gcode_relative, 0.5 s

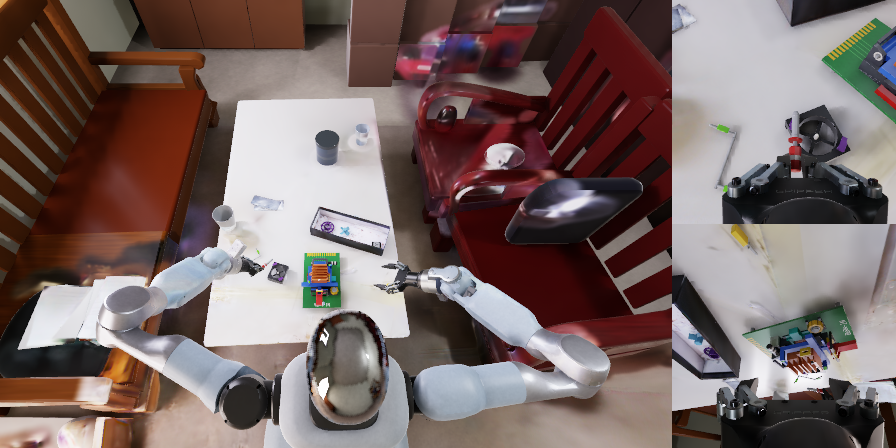R 424 -161 210, 37 71 -60, -89 45 -1, 78. L 524 292 84, 33 -35 -88, -68 -73 3, 13. Camera -90 32 1383, 53 -3 -85, -3 -100 2

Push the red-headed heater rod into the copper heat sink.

T1 G91 G1 X0.0 Y0.0 Z0.0 A0.0 B0.0 C0.0 S78.6
T2 G91 G1 X-21.0 Y-61.5 Z8.9 A0.1 B-0.8 C-21.1 S0.0
